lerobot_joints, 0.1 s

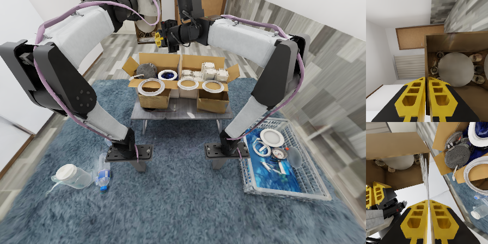R joints 37 83 82 -19 -17 98, 333 79 604, 55 77 -33, -38 -12 -92, 2. L joints -12 78 85 -7 1 93, 428 139 716, 97 -22 1, 2 4 -100, 3. Camera -248 -3 799, 61 -3 -79, -3 -100 2
{"right_j1.pos": 36.6, "right_j2.pos": 82.9, "right_j3.pos": 82.3, "right_j4.pos": -19.5, "right_j5.pos": -16.7, "right_j6.pos": 98.1, "right_grip.pos": 2, "left_j1.pos": -12.0, "left_j2.pos": 77.6, "left_j3.pos": 85.1, "left_j4.pos": -7.1, "left_j5.pos": 1.2, "left_j6.pos": 92.5, "left_grip.pos": 4}

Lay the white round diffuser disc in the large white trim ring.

{"right_j1.pos": 40.1, "right_j2.pos": 73.7, "right_j3.pos": 75.8, "right_j4.pos": -20.5, "right_j5.pos": -12.7, "right_j6.pos": 98.3, "right_grip.pos": 0, "left_j1.pos": -12.1, "left_j2.pos": 77.4, "left_j3.pos": 84.8, "left_j4.pos": -6.6, "left_j5.pos": 1.1, "left_j6.pos": 92.4, "left_grip.pos": 0}
